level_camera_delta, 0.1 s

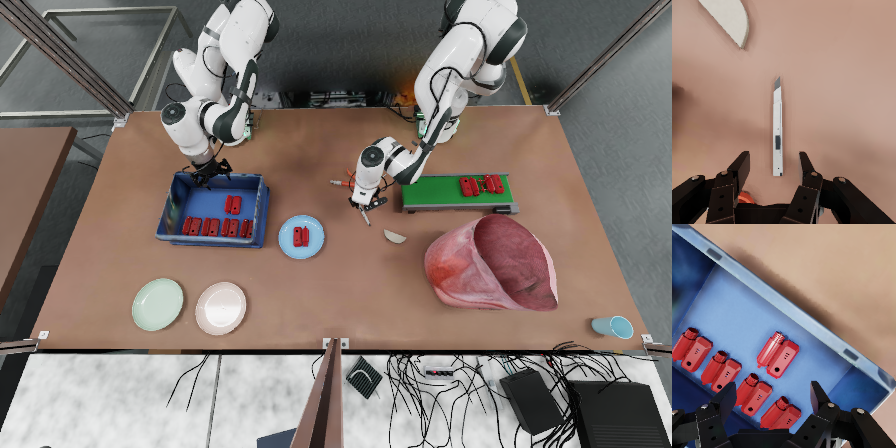R -488 872 496, -7 100 -4, 82 8 57, 80. L 102 981 450, 0 100 0, -91 0 -42, 54. Camera 1056, -1 94 34, 100 2 0

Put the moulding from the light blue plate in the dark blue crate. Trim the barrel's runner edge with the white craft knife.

R517482500506437499499 L500500500500500500501
